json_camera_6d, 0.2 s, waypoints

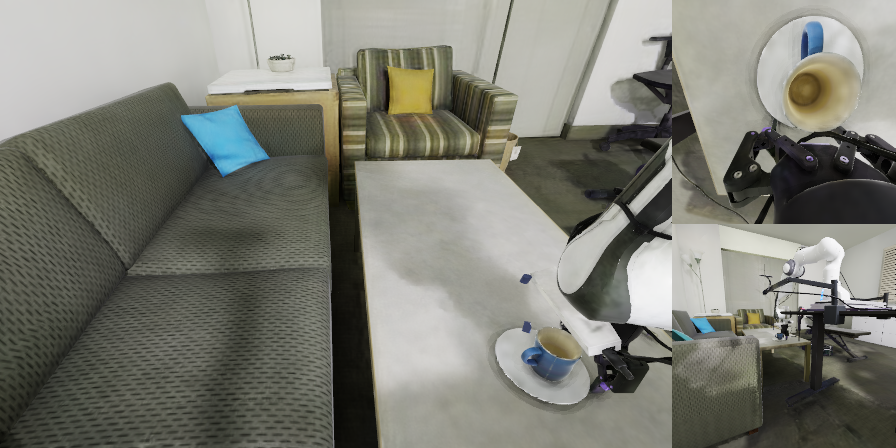R 412 241 554, 1 83 56, -1 -56 83, 88. Camera 519, -2 -84 -55
{"arm": {"position": [0.412, 0.241, 0.554], "rotation": [-1.000, 0.016, 0.003, -0.007, -0.559, 0.829], "gripper": 0.088}}

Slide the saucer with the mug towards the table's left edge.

{"arm": {"position": [0.379, 0.244, 0.555], "rotation": [-1.000, 0.009, 0.000, -0.005, -0.546, 0.838], "gripper": 0.088}}
